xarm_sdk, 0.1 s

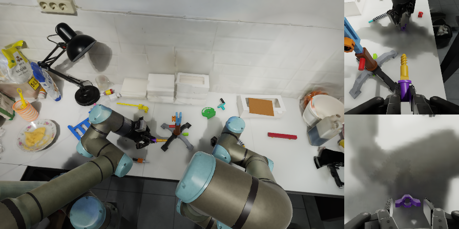R 349 -280 37, 0 1 -100, -72 -70 -1, 52. L 334 69 186, 10 -58 -81, -99 -2 -11, 15. Camera -96 -38 1053, 56 2 -83, 6 -100 2
right.set_servo_cartesian([349.1, -280.3, 36.7, -179.5, 0.3, -45.8])
right.set_gripper_position(506)
left.set_servo_cartesian([333.9, 68.6, 186.3, -172.3, -35.1, -93.1])
left.set_gripper_position(146)

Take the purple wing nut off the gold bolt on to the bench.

right.set_servo_cartesian([349.4, -280.7, 65.9, -179.5, 0.3, -45.8])
right.set_gripper_position(773)
left.set_gripper_position(0)
